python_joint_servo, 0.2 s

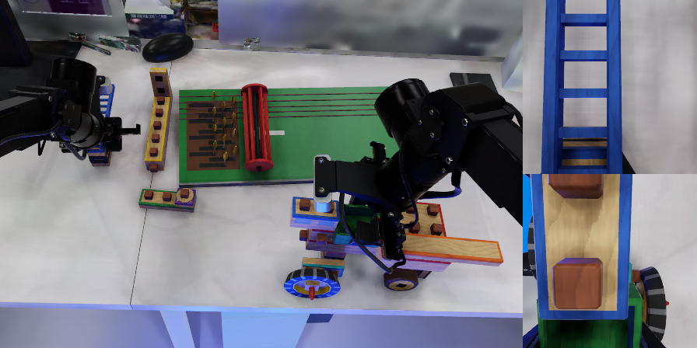R joints 21 101 92 -73 -15 -68, 312 -133 138, -2 29 -96, 100 1 -2, 52. L joints -1 118 84 -23 -3 -7, 508 307 24, 50 5 -87, 13 -99 2, 31. Camera -10 8 700, 57 0 -82, 7 -100 5
right.servo_j([0.360, 1.764, 1.600, -1.280, -0.270, -1.190])
right.gripper.move(0.052)
left.servo_j([-0.014, 2.061, 1.473, -0.410, -0.050, -0.129])
left.gripper.move(0.031)

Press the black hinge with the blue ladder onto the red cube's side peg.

right.servo_j([0.359, 1.767, 1.596, -1.269, -0.255, -1.194])
right.gripper.move(0.011)
left.servo_j([-0.015, 2.050, 1.480, -0.425, -0.052, -0.129])
left.gripper.move(0.000)
